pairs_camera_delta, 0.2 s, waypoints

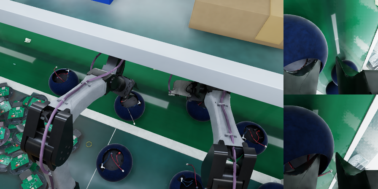R 272 -4 842, 6 4 100, 11 -99 3, 27. L -35 -15 838, 27 7 96, 45 -89 -6, 27. Camera 809, 0 -52 -85

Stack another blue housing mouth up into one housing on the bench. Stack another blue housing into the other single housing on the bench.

R: position x=+0 y=+0 z=+0 grip=-1 | L: position x=+1 y=+10 z=+4 rotation rx=-0.9 ry=-0.5 rz=+0.9 grip=-1
